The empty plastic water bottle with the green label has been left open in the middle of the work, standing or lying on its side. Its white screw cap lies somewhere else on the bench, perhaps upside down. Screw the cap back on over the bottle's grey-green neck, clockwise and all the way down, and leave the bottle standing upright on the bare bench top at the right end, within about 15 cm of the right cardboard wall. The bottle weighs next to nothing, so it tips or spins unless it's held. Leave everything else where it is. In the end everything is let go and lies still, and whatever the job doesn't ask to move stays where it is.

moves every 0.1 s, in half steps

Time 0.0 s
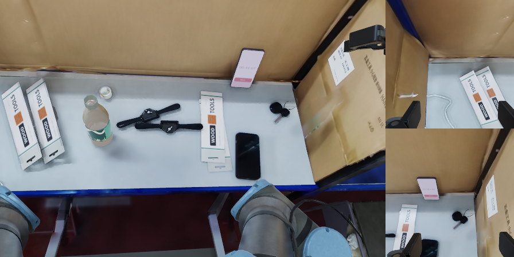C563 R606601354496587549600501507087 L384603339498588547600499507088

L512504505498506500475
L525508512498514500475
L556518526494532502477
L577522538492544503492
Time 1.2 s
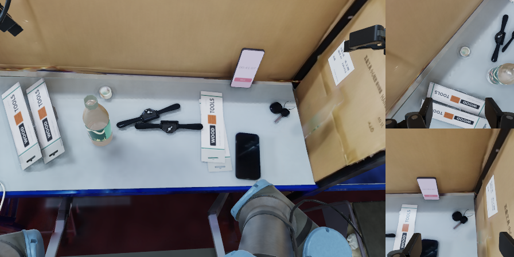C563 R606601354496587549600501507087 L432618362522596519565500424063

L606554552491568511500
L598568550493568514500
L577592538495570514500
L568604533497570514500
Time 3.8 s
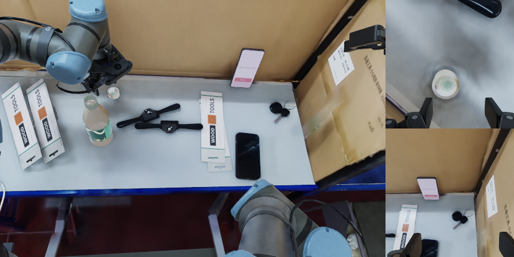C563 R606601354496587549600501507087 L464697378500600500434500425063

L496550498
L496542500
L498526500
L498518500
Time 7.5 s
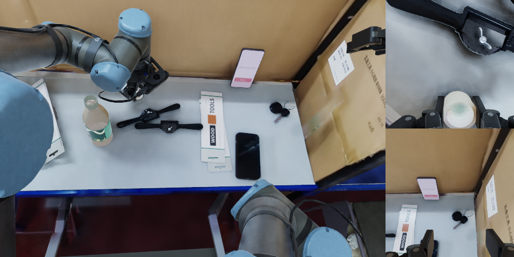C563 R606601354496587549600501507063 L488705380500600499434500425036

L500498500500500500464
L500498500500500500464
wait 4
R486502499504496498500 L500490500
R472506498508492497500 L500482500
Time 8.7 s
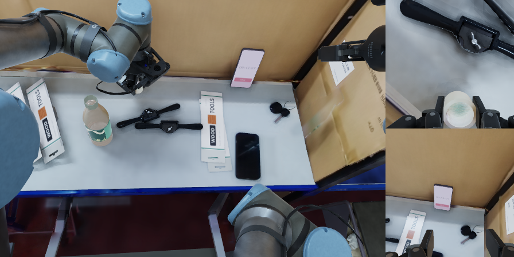C563 R589605353493578562597490522063 L488693379501600499434500425036

R361528487541460483500 L496392472493496485490
R361526485541460483500 L497390464489496483490
R361528485540462481500 L493386455488496477490
R361528483539462483500 L494386451486496477490
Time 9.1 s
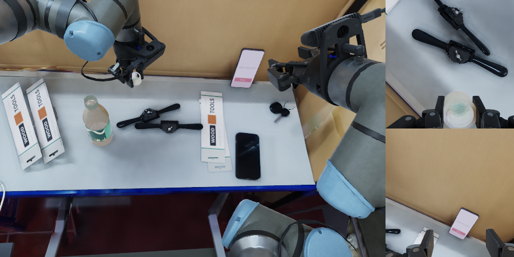C563 R564609350484561578587472540063 L488673372512599492436502423036

R359528483539462483500 L492382449486494475490
R361530485539462483500 L494384447484494475490
R365530486540460481500 L496390452482494471490
R373530486542458481500 L496396454481494466490
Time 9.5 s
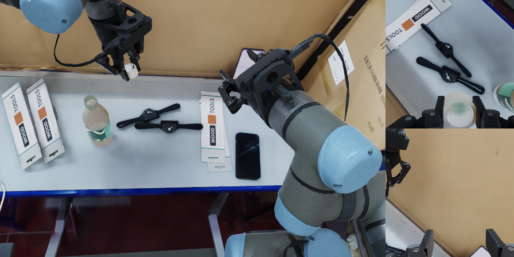C563 R539614348469542585571451550063 L487652363529594483439505421036

R387524487546454479500 L495412458475492458490
R397522488550450478500 L497422462472490452490
R413518489556446476500 L498438468464488443490
R419518488558444474500 L498446470463486439490
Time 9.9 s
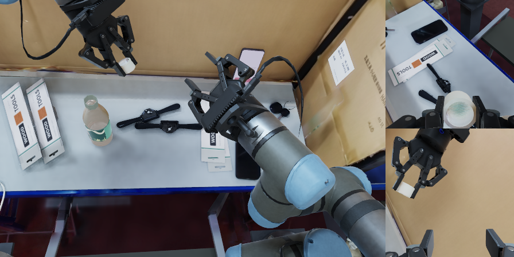C563 R522617346450523583550429550063 L486640356553579471445507417036

R427518490558442474500 L498452470461486435490
R425516490558442472500 L498456470459486435490
R427518490558442472500 L498454472459486435490
R425516488560444475500 L496454474459486435490
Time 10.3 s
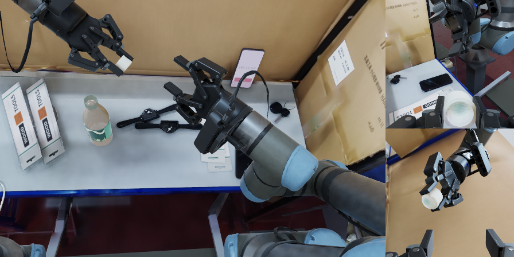C563 R507620343422504562518406528063 L486629350584537461456505410036

R433516489554448476500 L496458476464486441490
R438514491550452480500 L496466480470488448490
R458510493535466485500 L497476488479492464490
R470508496525476490500 L498486494486496477490
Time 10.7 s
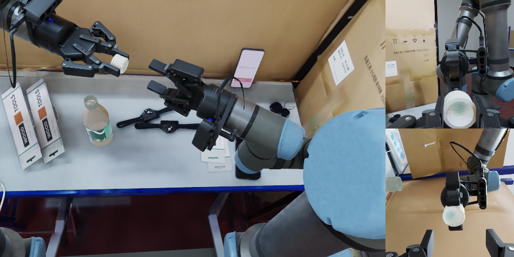C563 R497622342408500539502400503063 L486623346593503463463501407036

R486502497510490495500 L498494498493498489490
R494502500504496498500
hold
L500504502
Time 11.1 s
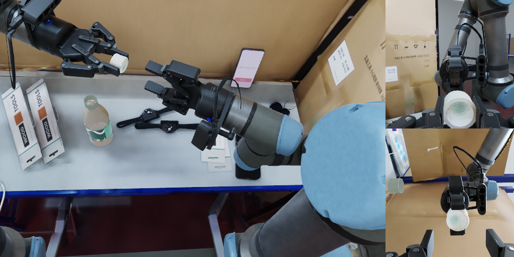C563 R496623342407500537500400500063 L486622346593500463463500407036

L500504502
hold
hold
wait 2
R492500503
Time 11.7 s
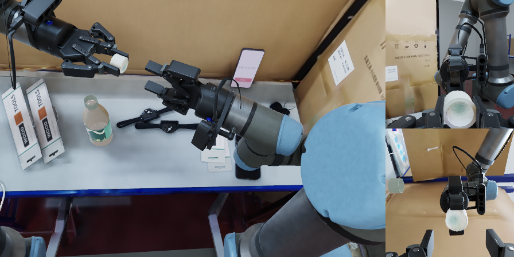C563 R496623342407500537500400500063 L486623346593500463463500407036

R483500507
R465500513
R455500517
R448502518
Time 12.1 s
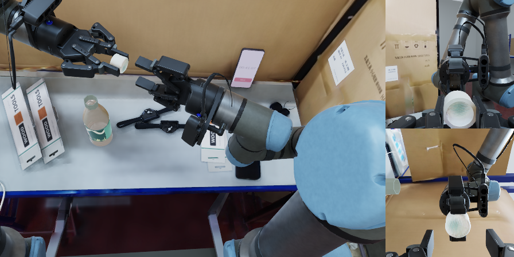C563 R490623344407500537500400500063 L486623346593499463463500407036

R453502516
R461500515
R465498513
R475500508
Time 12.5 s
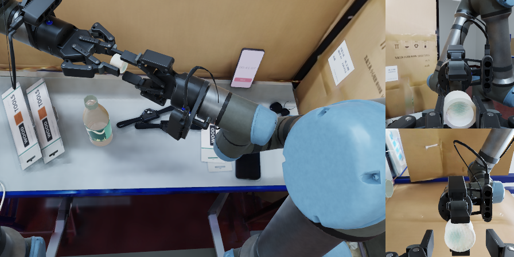C563 R483623347407500537500400500063 L486623346593499463463500407036

R482500505
R492500501
R496498502
hold
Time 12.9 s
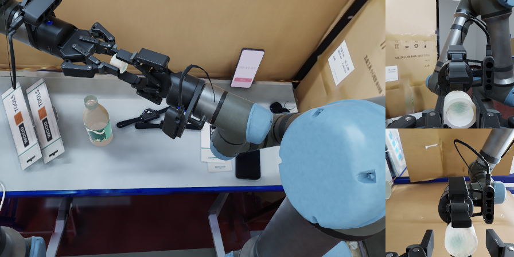C563 R482623347407500537500400500063 L486623346593499463463500407036

hold
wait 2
R500500500500500500460
R500500500500500500460
R500500500500500500460
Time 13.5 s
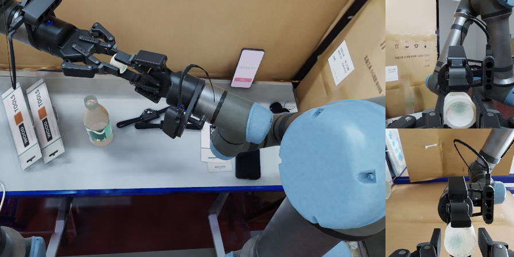C563 R482623347407500537500400500041 L486623346593500463463500407036

R500500500500500500460
R500500500500500500464
R500500500500500500464
R500500500500500500464
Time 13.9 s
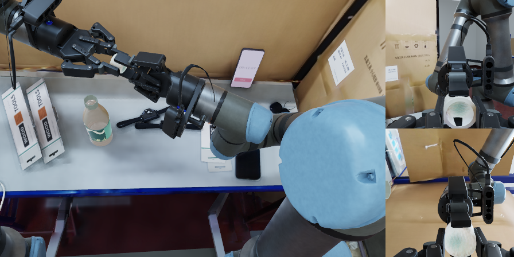C563 R482623347407500537500400500036 L486623346593500463463500407036

hold
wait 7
L500500500500500500540
R502500500 L500500500500500500540
R508500497 L494500502500500502540
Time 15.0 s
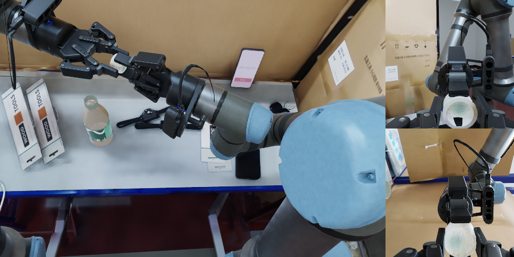C563 R482623347407500537500400500036 L486623346593500463463500407050

R517500493 L488500505500500502540
R533500486500500496490 L478502502502494504531
R545498483500498494490 L474502498504488506519
R550498482499496484490 L475510482505474514507
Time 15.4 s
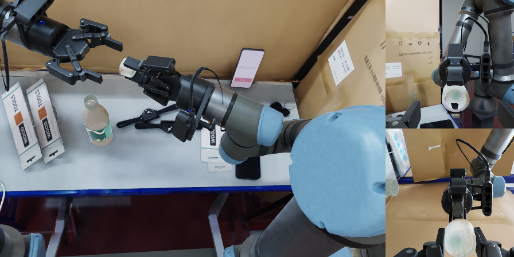C563 R488623345407503536497400501036 L482623346595503468468500405087

R545498485498494476490 L482514473505466518500
R533498488496494470490 L485522457506454527500
R525498494496494472490 L485528455504450528500
R514500497496494472490 L465542459504452528500
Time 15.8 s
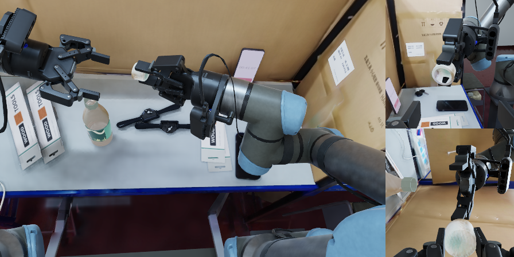C563 R493624344407520532480402504036 L479628339598519495495499400087

R512500501498494470490 L448552474500458524500
R512498503499492466490 L422566492501468518500
R512498501497492464490 L412572499499472516500
R514500501495490458490 L409570507499480512500
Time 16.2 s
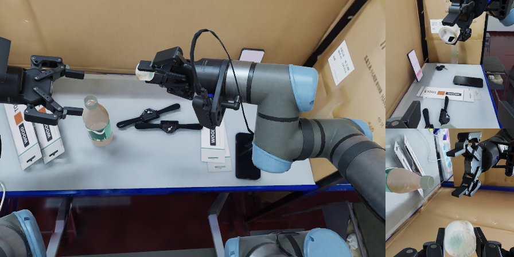C563 R496624344412540527460409505036 L466640337594530515516500401087

R514500501494490451490 L419562508499482510500
R524500504491486437490 L443544508500488506500
R530500504489484429490 L460530505500492504500
R553498510490482423490 L482514501
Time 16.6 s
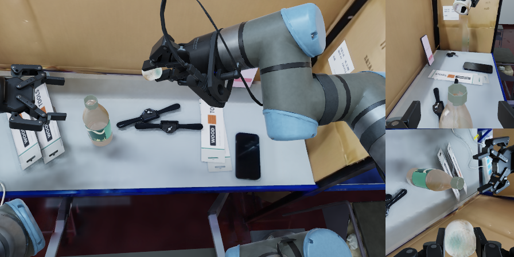C563 R500624345433572516427431505036 L456647338592534522523500403087

R571500515490482423490 L492506499
R598496524490482423490
R612494529488482423490
R612492529489484431490
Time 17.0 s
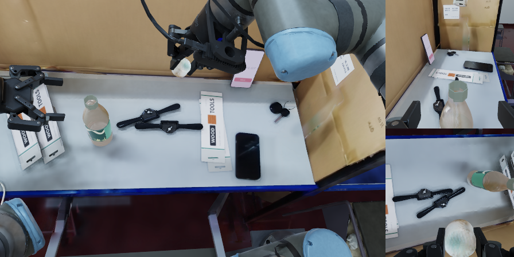C563 R517624349473596505404473499036 L455648338592534522523500403087

R602492526491486439490
R573496518493490457490
R551496514496494470490
R522498506499498488490
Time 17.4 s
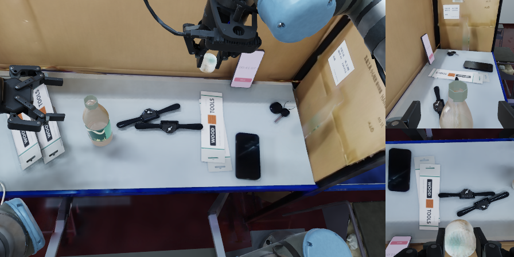C563 R530623352499600500400499494036 L455648338592534522523500403087

R510498503
hold
hold
hold
L504508502
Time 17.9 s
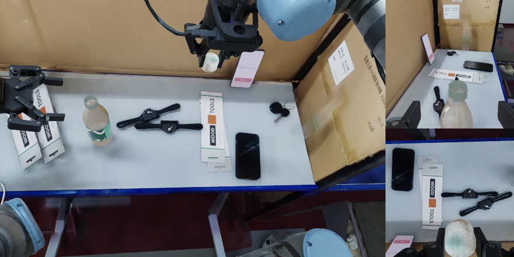C563 R531623352500600500400500494036 L455648338592534522523500403087

L510518503
L526540506
L536554507
L544566507
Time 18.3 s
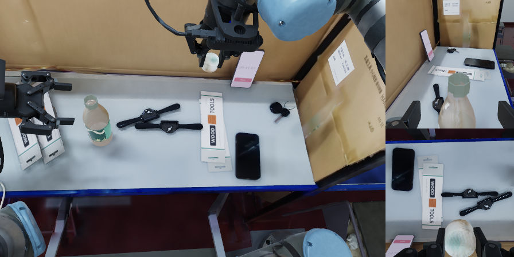C563 R531623352500600500400500494036 L460655339591534522523500403087

L541566509
L541564509
L539562509
L538556507
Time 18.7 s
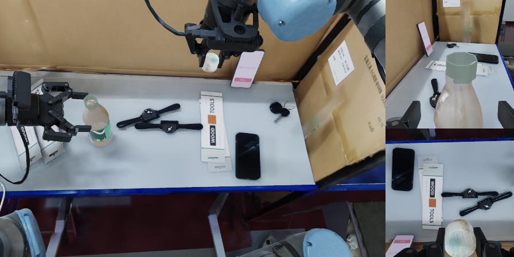C563 R531623352500600500400500494036 L467667340591534522523500403087

L534552507
L528542506
L522534506
L514522503
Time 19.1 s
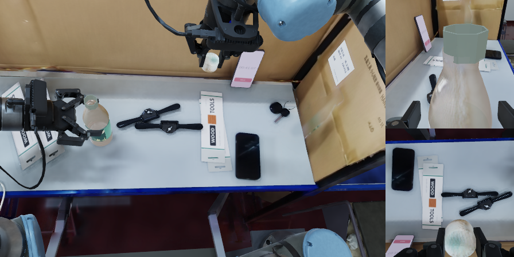C563 R531623352500600500400500494036 L471674342591534522523500403087

L510514501
L506506500
L504502500
hold
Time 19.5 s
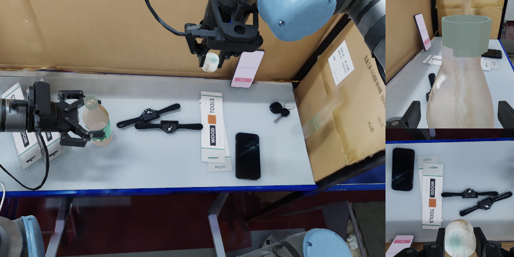C563 R531623352500600500400500494036 L472675342591534522523500403087

hold
hold
L500500500500500500460
L500500500500500500460
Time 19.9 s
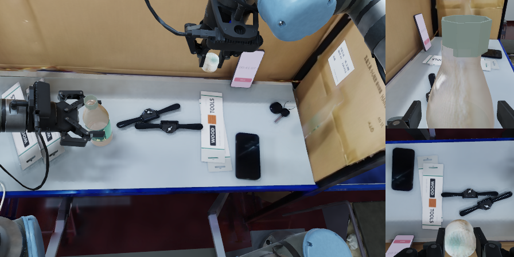C563 R531623352500600500400500494036 L472675342591534522523500403078

L500500500500500500460
L500500500500500500460
L500500500500500500460
L500500500500500500460
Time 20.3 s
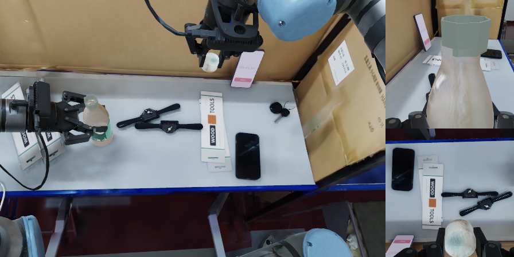C563 R531623352500600500400500494036 L472675342592534522523500403058

L500500500500500500460
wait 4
L500494500
L500486500
R488500497 L502468500
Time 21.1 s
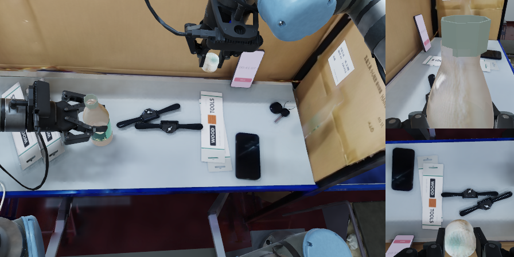C563 R531623352500600500400500494036 L472674342592534522523500403058

R476502496 L504456502
R447502490 L518448501500504500490
R427504486 L532450502500508500490
R399504478 L560460503500514500490
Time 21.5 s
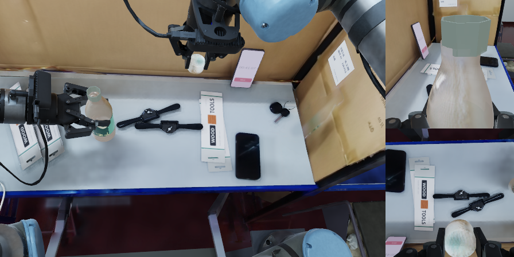C563 R521623350499600500400499494036 L476665342592534519520500402058

R386506475 L576472506500518500490
R376506472 L584484504500520500490
R376508472 L576488506500518500490
R390506475 L556492502500512500490
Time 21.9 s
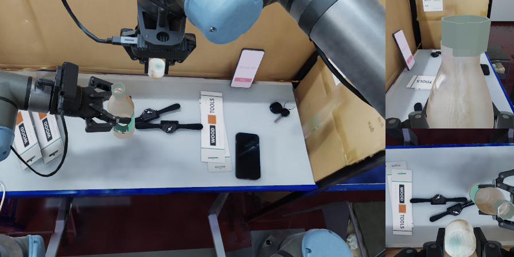C563 R502624346499600500400499494036 L489662342594534509510500400058

R401506478 L538494503500508500490
R433504485 L516498501
R453504490 L508498503
R480502496
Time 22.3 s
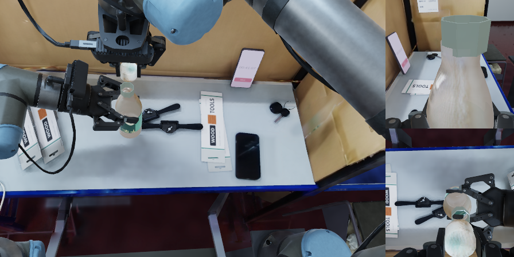C563 R488624342499600500400499494036 L494662342594534506506500400058

R490502499
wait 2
R500508500
R500516498
R498532498
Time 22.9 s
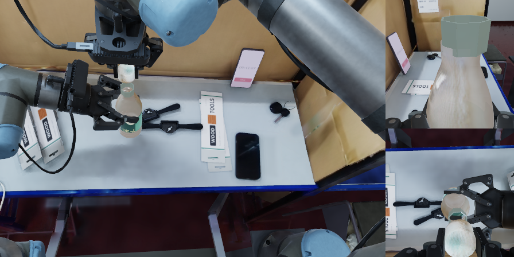C563 R487626342500600500400500494036 L494662343594534506506500400058

R498540498
R498542498
R500538498
R500526500
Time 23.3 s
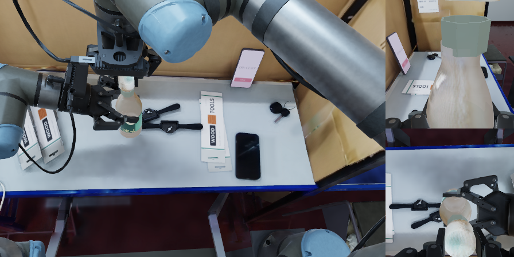C563 R487633342500600500400500494036 L494662343594534506506500400058

R500516500
R500506500
hold
hold
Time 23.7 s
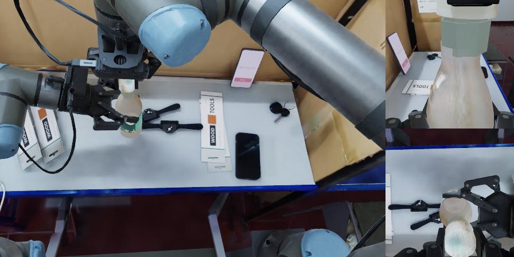C563 R487634342500600500400500494036 L494662343594534506506500400058

hold
R500502500
R500504500
R500506500
R500506502
R500506502
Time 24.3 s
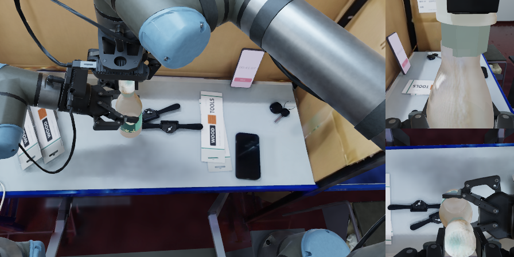C563 R487635342500600500400500494036 L494662343594534506506500400058

hold
R500504500
R500504500
R500504500
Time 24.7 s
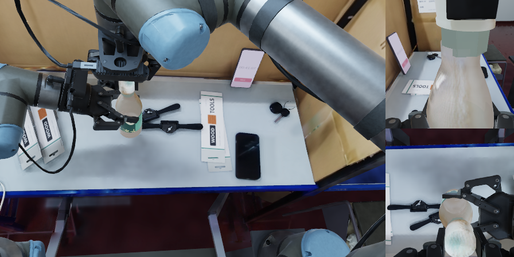C563 R487636342500600500400500494036 L494662343594534506506500400058

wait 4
R500502500
R500506500
R500510500500502500490
R500508500
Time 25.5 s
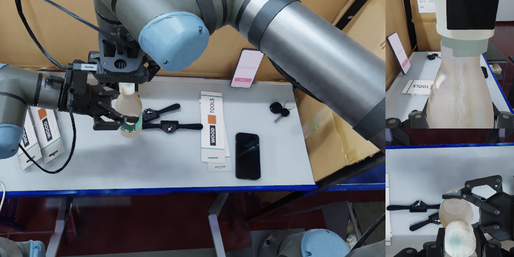C563 R487637342500600500400500494036 L494662343594534506506500400058

R500508500500506500490
R500508500500508500490
R500510500500512500490
R500508500500508500490
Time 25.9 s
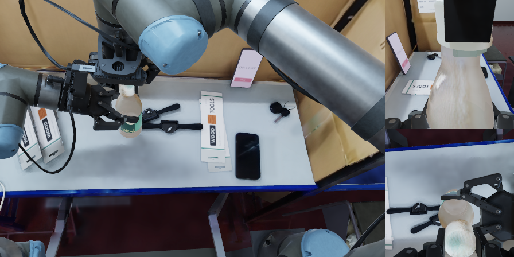C563 R487639342500600500400500500036 L494662343594534506506500400058

R500506500500516500490
R500504500500524500490
R500504500498538498490
R500504498498544498490
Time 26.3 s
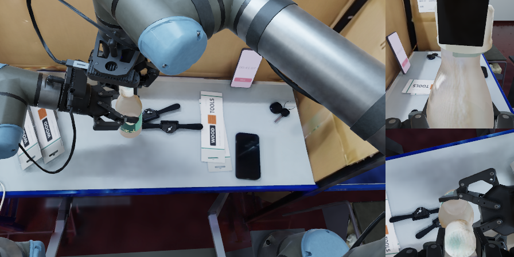C563 R487639342500600500401500516036 L494662343594534506506500400058

R500502498498548498490
R500500498500548498490
R500500498498546498490
R500500500500546500490
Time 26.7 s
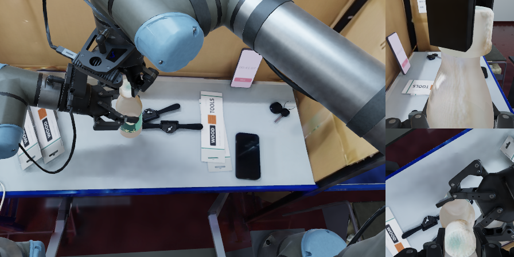C563 R487639342501600500409501541036 L494662343594534506506500400058

R500502500500546500490
R500504500500546500490
R500500500500546500490
R500502500500546500490
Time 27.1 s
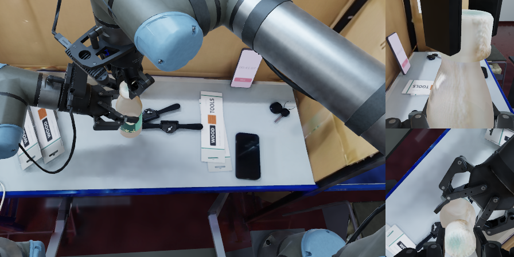C563 R487640342501600499427501568036 L494662343594534506506500400058

R500502500500548500490
R500502500500548500490
R500502500500548500490
R500502500500546500490
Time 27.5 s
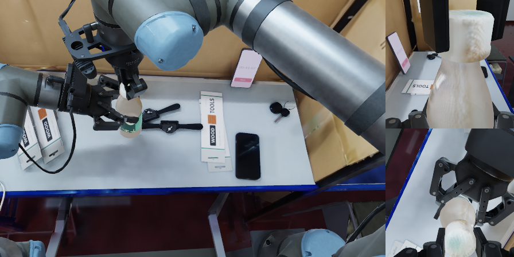C563 R487640342501600500450501587036 L494662343594534506506500400058

R500502500500546500490
R500502500500546500490
R500502498500546500490
R500502498502546500490
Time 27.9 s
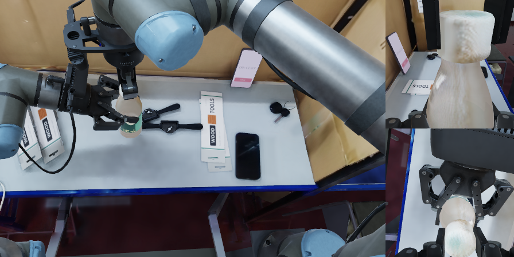C563 R487640342500600500473500596036 L494662343594534506506500400058

R502502498502546500490
R502502498500546500490
R502502498498544498490
R502502498496544498490
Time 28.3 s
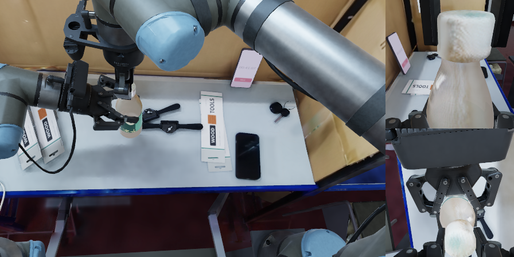C563 R487640342501600500505500600036 L494662343594534506506500400058

R500502498496544498490
R500502498498546500490
R500502498500546502490
R500502498502542502490
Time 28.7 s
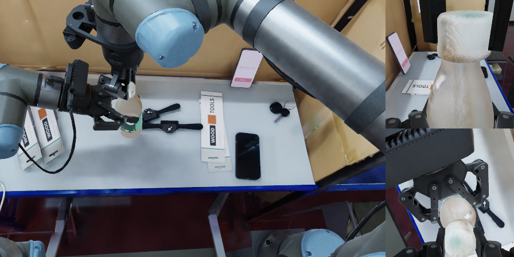C563 R487640342500600500532500595036 L494662343594534506506500400058

R500502498504540502490
R500500500500500500490
R500500500500500500490
R500498500498494500490
